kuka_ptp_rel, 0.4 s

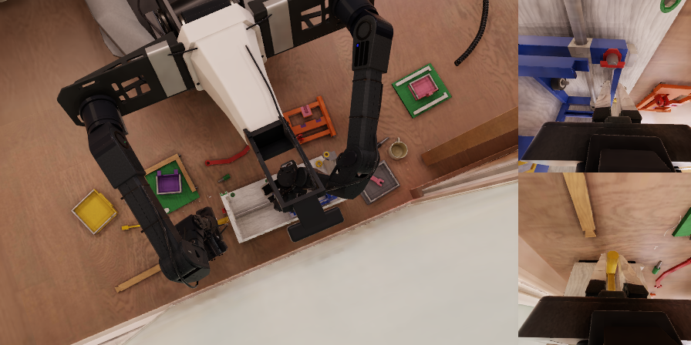R joints 14 119 -48 -46 1 100, 229 -214 49, 1 22 -98, -100 5 0, 18. L joints -41 134 -84 -8 50 61, 206 80 45, 1 26 -97, -100 4 0, 8. Camera 328 -115 1494, -13 6 -99, 42 91 0

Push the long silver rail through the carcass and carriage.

R: PTP_REL {A1 -2.12, A2 -0.39, A3 0.94, A4 -0.99, A5 4.13, A6 -1.17}
R: GRIP(4.5)
L: PTP_REL {A1 -0.06, A2 0.86, A3 0.20, A4 -1.11, A5 0.06, A6 -0.02}
L: GRIP(0.0)
